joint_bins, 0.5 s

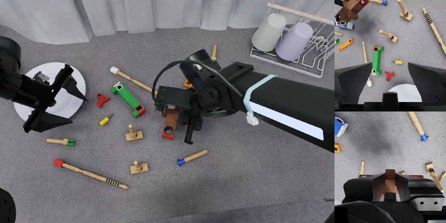R joints 17 110 69 -32 -11 -41, 373 -108 139, 18 26 -95, -86 52 -2, 18. L joints 0 137 127 -84 32 -27, 443 145 194, -12 -51 -85, -47 78 -41, 65. Camera 157 6 756, 36 -11 -92, -29 -96 1

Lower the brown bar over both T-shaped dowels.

156 145 153 115 123 108 0 128 128 128 128 128 128 188
